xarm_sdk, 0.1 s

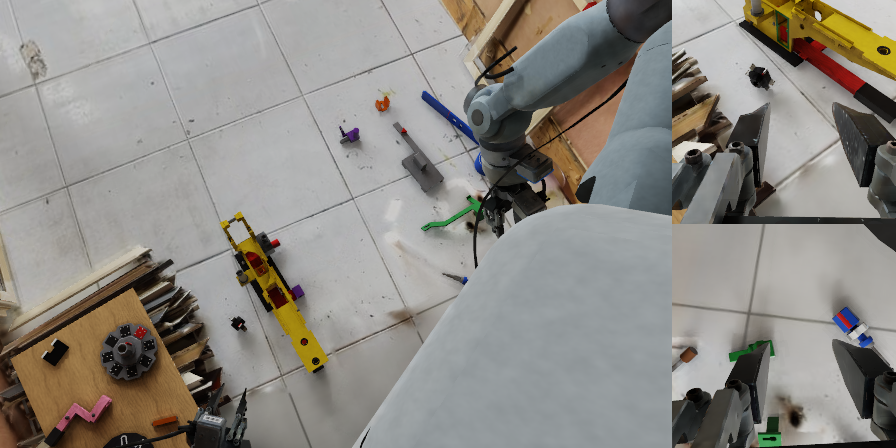R 48 -427 148, -45 17 -87, 32 95 1, 43. L 291 132 145, 35 -74 -57, -91 -42 0, 40. Camera 124 44 1181, 19 -26 -95, -80 -60 0
right.set_servo_cartesian([47.8, -426.7, 147.8, 179.1, -29.0, 161.6])
right.set_gripper_position(363)
left.set_servo_cartesian([290.6, 131.6, 145.0, -179.7, -55.1, -65.2])
left.set_gripper_position(336)

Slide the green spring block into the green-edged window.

right.set_servo_cartesian([42.3, -442.1, 131.1, 179.6, -27.2, 144.5])
right.set_gripper_position(353)
left.set_servo_cartesian([290.7, 131.6, 145.0, -179.6, -55.1, -65.2])
left.set_gripper_position(332)
